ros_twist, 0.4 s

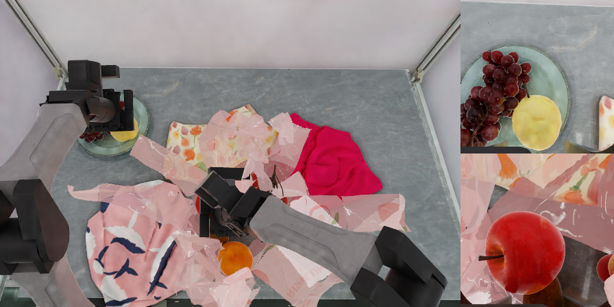R 227 57 36, 21 29 -93, 9 -96 -28, 62. L 487 327 92, 51 3 -86, 5 -100 -1, 73. Camera 74 25 801, 43 0 -90, 1 -100 0

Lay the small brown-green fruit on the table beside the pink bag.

right_twist: {linear: {x: 0.001, y: -0.001, z: -0.002}, angular: {x: 0.00, y: 0.00, z: 0.00}}
right_gripper: {position: 0.062}
left_twist: {linear: {x: -0.003, y: 0.000, z: 0.003}, angular: {x: 0.00, y: 0.00, z: 0.00}}
left_gripper: {position: 0.074}
